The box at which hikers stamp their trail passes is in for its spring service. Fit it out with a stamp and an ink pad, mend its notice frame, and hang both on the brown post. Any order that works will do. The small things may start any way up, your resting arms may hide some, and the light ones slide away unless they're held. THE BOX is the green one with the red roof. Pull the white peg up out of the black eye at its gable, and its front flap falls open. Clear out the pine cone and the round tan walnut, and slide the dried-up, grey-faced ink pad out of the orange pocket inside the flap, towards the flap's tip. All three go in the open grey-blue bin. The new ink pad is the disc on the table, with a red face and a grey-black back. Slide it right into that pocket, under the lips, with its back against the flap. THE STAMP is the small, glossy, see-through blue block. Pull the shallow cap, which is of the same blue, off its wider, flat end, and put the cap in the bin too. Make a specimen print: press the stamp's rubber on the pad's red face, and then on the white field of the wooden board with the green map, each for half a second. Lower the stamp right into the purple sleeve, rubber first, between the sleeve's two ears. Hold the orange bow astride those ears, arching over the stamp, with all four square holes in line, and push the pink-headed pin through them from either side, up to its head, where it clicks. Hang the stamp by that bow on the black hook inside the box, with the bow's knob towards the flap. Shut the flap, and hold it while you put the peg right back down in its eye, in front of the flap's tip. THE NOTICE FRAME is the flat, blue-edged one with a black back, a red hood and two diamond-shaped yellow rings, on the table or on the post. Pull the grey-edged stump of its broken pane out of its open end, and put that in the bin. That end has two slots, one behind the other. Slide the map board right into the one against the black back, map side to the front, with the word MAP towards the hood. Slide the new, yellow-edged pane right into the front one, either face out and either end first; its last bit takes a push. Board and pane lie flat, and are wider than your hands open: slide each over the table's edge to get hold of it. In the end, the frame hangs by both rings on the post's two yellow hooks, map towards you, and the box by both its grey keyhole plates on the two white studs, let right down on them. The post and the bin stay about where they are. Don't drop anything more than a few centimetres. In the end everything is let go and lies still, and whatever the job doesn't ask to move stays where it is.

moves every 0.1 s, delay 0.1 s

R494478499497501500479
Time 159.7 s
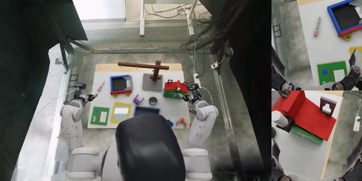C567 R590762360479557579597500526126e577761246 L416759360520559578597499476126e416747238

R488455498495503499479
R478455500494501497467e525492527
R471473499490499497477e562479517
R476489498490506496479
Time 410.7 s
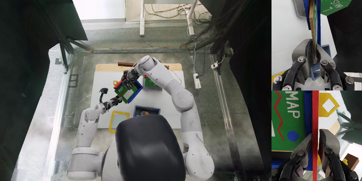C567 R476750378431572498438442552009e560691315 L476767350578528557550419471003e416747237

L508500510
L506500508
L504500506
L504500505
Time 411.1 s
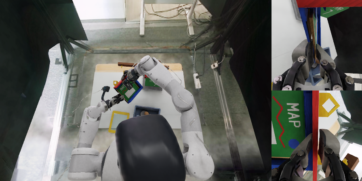C567 R476750378431572498438442552009e560691315 L479767353578528557550419471003e417748241

L504500505
L504500505
L504500506
L503500504
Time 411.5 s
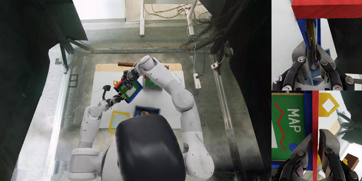C567 R476750378431572498438442553009e560691315 L480767355578528557550419471003e418749243

L502500502
R499500498
R499500498
R498499498
R498499498
R498499498
R498500498
R498500498
R498500498
R498500498
R498500498
R498500498
R498500498 L500499500501500500516
R498500498 L500499500501500500516
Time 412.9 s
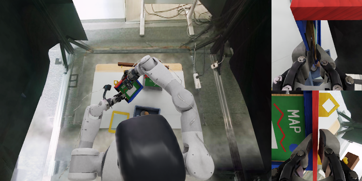C567 R476750379431572498438442553009e560691315 L481767356578528557550419471003e419749244

R499500499 L500500499500500500512
R502500501 L499502499
R502500501 L499502499
R502499502 L499502499
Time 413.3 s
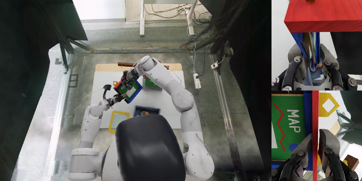C567 R475750377431572497438442552009e560691315 L481767357578527557550419470018e419749244

R502499502
R502499502 L491500487
R502499502 L482498474
R502499503 L479499473
